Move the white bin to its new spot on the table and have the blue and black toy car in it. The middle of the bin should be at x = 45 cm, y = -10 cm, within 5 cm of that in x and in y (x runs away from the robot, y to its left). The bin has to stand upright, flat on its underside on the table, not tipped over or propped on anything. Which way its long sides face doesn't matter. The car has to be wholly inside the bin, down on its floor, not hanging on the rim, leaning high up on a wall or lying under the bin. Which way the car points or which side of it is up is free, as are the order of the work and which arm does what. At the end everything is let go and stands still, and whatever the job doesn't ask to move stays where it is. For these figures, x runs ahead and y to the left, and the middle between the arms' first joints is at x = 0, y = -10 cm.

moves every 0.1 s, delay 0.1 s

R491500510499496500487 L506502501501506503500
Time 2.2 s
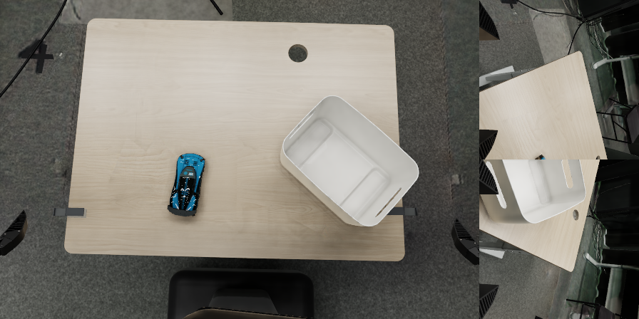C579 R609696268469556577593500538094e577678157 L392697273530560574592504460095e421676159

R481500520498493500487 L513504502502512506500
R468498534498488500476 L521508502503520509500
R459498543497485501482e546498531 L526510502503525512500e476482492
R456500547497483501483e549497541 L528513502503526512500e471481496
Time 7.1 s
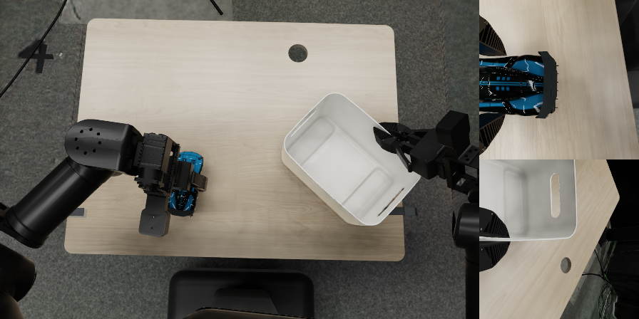C579 R573713308441562552570506571003e601681192 L470736282510599498402510516067e403671239

R499497500
R499497500
R499498500
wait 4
R494500502500503501498
R489500503500506501497
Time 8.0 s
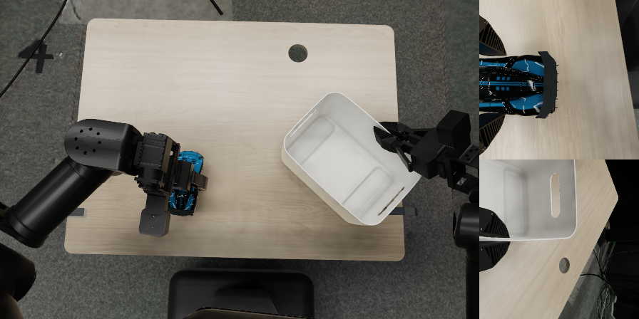C579 R573712308441562553570506571003e600681192 L471736283510599498402510516067e403671239

R479499504500510500498
R473499506500512500497
R465497505501513501498 Le495493504
R465497506501514501498 Le494492504
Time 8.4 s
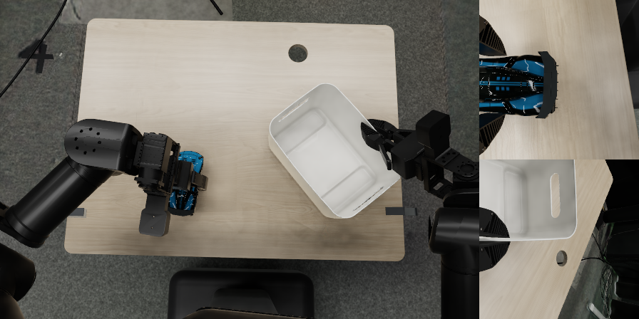C579 R566712310451562562581506558003e592686192 L471736283510599498402510516067e403671239

R462497505500513501497
R463497506500514501497
R462496505501514501497
R461496505501514501498
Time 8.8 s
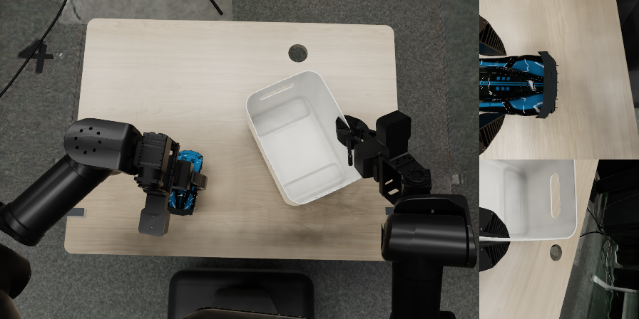C579 R553712313467562571592506538003e575692194 L470736283510599498402510516067e402670240

R460497504500514501498e455505503
R459497504500513502498e470502504
R463497505501510501498 L496487498500498500490e489489501
R469500505500509500497 L494474495500497500490e483484499
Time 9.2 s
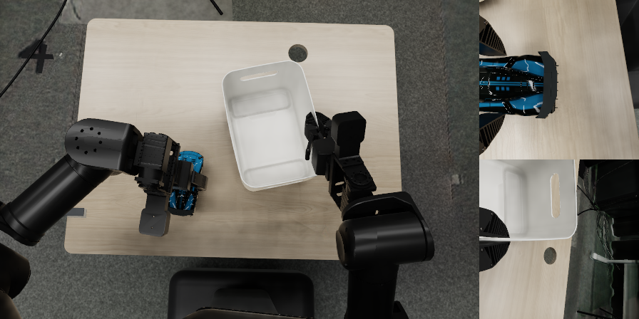C579 R538712315482562577598506518003e560694195 L470735282510599498402511515067e401668240

R473506506500505500498 L489457493501496500490
R477510508 L488446489501495500490
R484511505 L488440492502494500490
R489510503 L491439493501494500490
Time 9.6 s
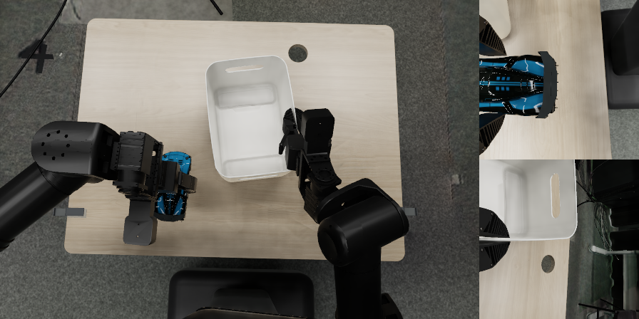C579 R528714318487561578599506512003e558694198 L466717278510599498401511508067e393661240

R495505502500500500540e512500506 L512456514501494500490e501481520
R497501501499500500540e516500507 L533474533502494500490e522492539
R502501501499500499531 L544489541501494500490
R501501500500500499513 L546497544501494500490
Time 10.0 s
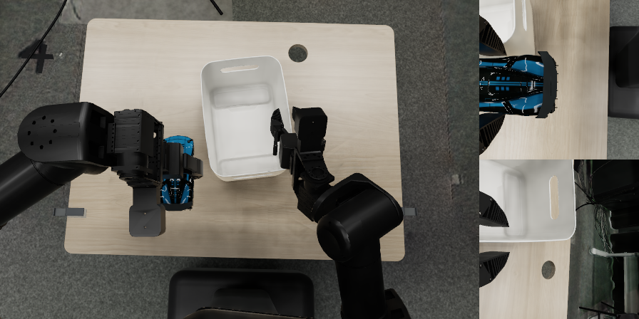C579 R526715319486561578599507512034e561694200 L473701285511599500401511499067e396655248

R502490496 L546501544500494500490
R502477493e502500508 L546501544500494500490e543489538
R512462487e502500508 L544502543500496500490e542480536
R525456482 L540500543
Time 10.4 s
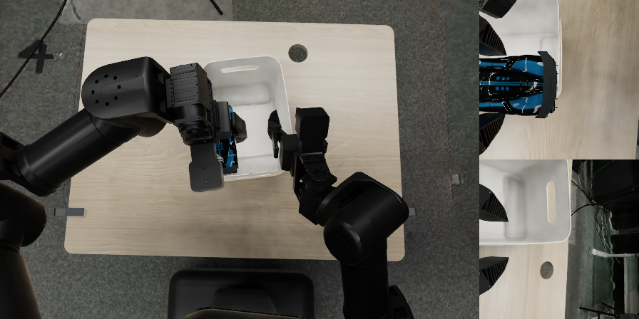C579 R526709316486562577599507513041e562694201 L494701302512599501401512491067e415655262

R541470477501501500517 L531501533
R553486475501501500517 L523501524
R560499471499502498530 L510501513e510481511
R557499472500502499522 L503500504e498481508
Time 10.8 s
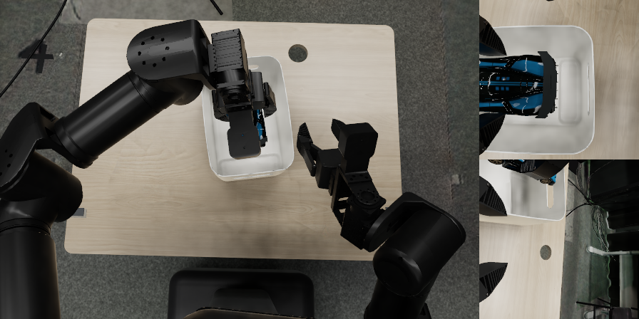C579 R542698305485561578599508514058e567693196 L506702313512599501401512490067e429650271

R547501477499502499532e543486466 L496499503
R538502482499502498523e538484472
R524503491499501498515
R508504496499501499506 Le498493502
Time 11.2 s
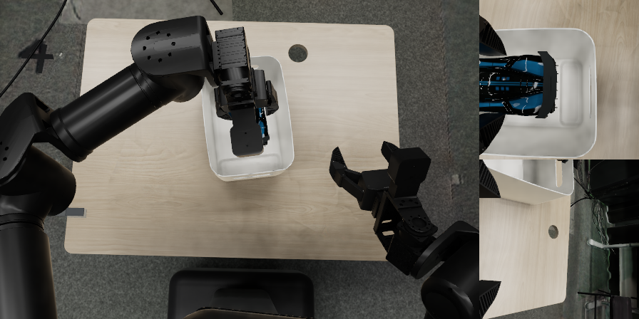C579 R559697297486561578599507512091e582689184 L506702314511599501401511490067e428646272

R501502499 Le498493502
R500502499 L498500502
R500502499 L499501500
R500502499
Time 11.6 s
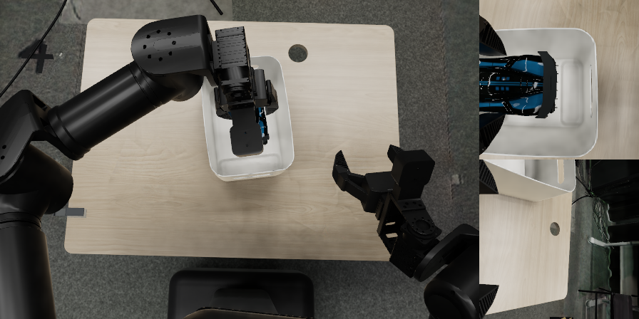C579 R560697296487561578599507512094e582688183 L506701314511599501401511490067e428644273

hold
hold
hold
hold
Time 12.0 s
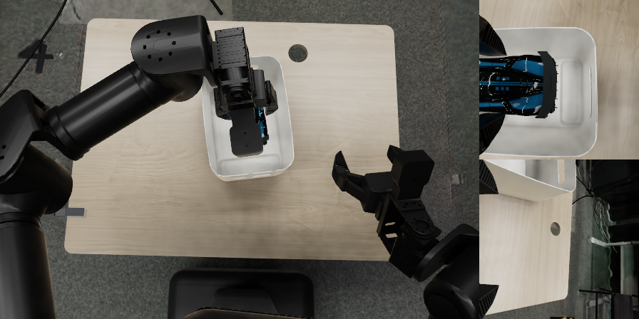C579 R560697296487561578599507512094e582688183 L506702314511599501401511490067e428645273

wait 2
L501512502
L502523503500499500490
L501541502
L501551501499498501490
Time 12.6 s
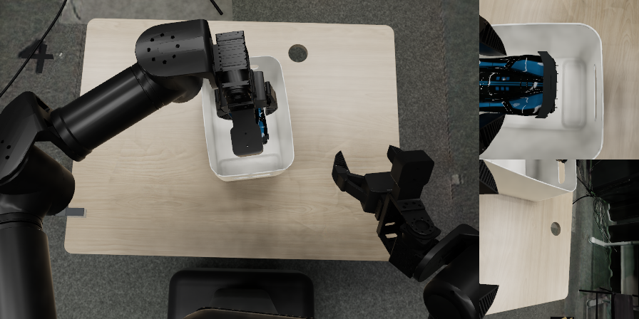C579 R560697296487561578599507512094e582688183 L507708316511599502401512489067e429646272

L499553499
L500549498
L499543498
L499539497
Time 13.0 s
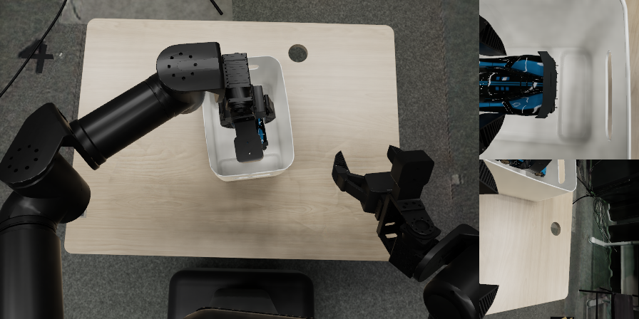C579 R560697296487561578599507512094e582688183 L507728317511599502401511488067e433652271

L499531498
L499526497
L500519498
L500515498
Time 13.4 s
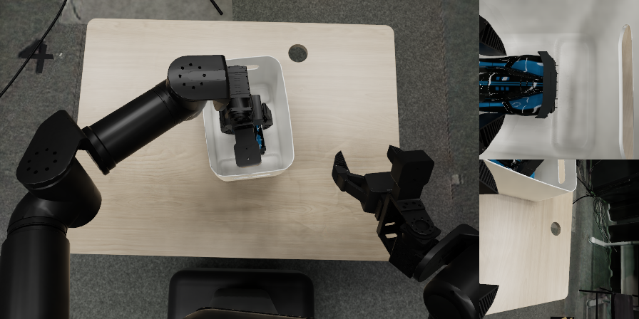C579 R560697296487561578599507512094e582688183 L507739316511599502401511487067e436655269

L500508499
L500503499
L501501499
hold
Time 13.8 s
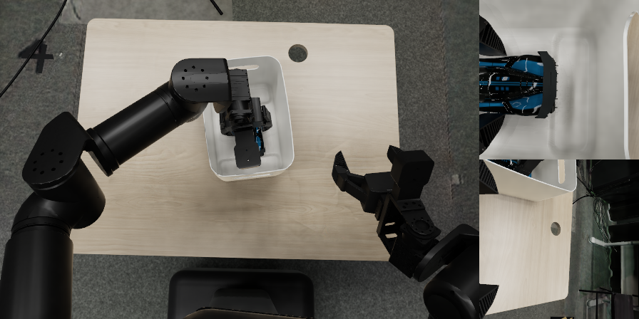C579 R560697296487561578599507512094e582688183 L507742316510599502401510487067e437656269

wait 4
L500500499500500500514
L500500499500500500513
L500499500500500500510
L499499500
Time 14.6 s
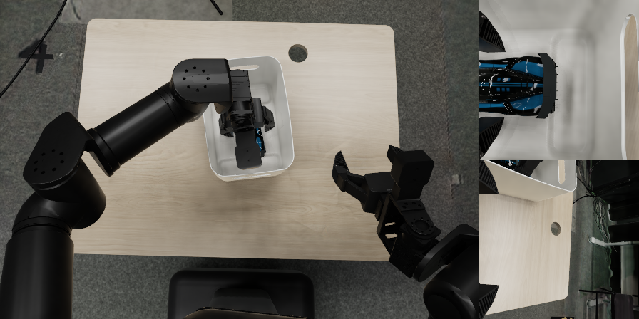C579 R560697296487561578599507512094e582688183 L507742316510599501401511488076e437656269

L499484500
L500470500
L501451503
L501439502
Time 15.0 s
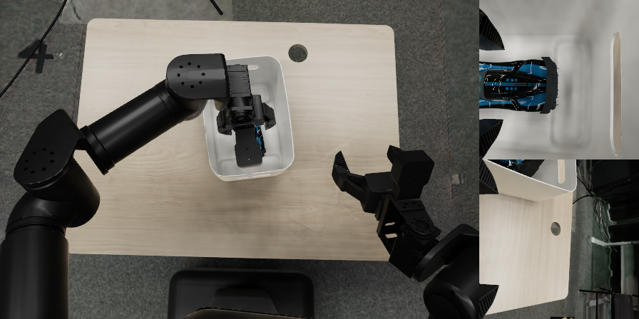C579 R560697296487561578599507512094e582688183 L506734315510600501401510487078e435654270

L502433503
L502434502
L501447502501501499516
L501459503501501499516
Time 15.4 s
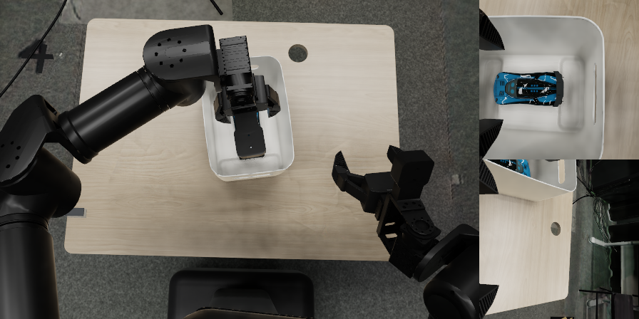C579 R560697296487561578599507512094e582688183 L507708315510599500401510487079e430647272

L500479502501500500512
L500493502501500500506
hold
hold
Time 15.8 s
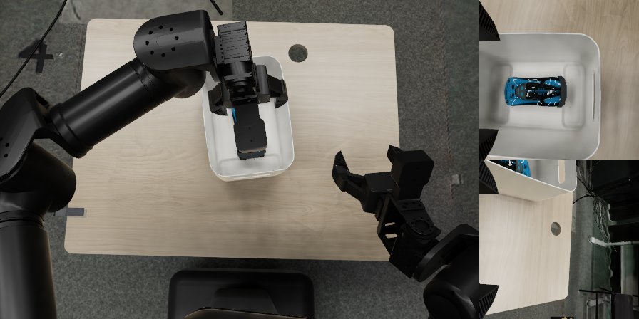C579 R560697296487561578599507512094e582688183 L507700316511599501401511488094e429644273

hold
hold
hold
hold
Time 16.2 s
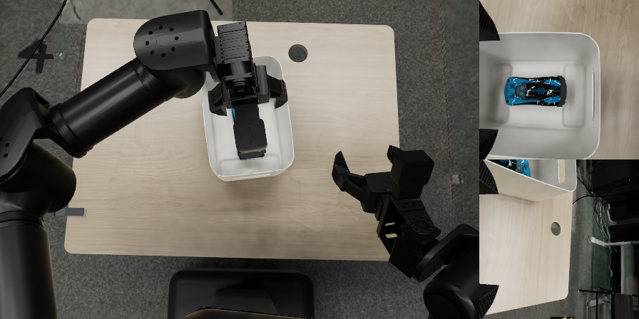C579 R560697296487561578599507512094e582688183 L507701316511599501401511488094e429644273

hold
hold
hold
hold
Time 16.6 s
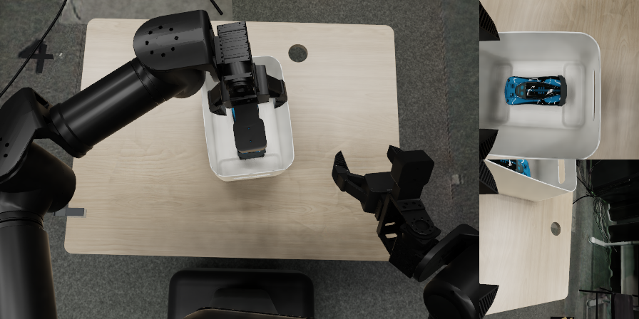C579 R560697296487561578599507512094e582688183 L507701316510599501401511488094e429644273

hold
hold
hold
hold
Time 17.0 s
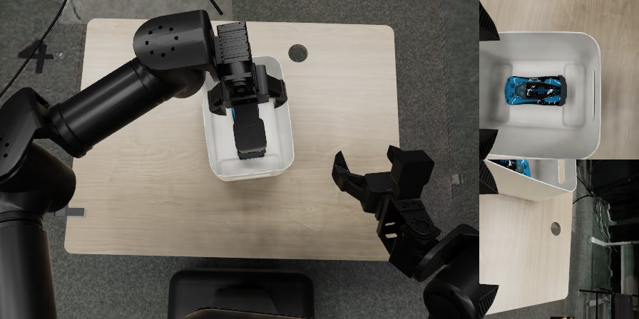C579 R560697296487561578599507512094e582688183 L507701316510599501401511488094e429644273

done
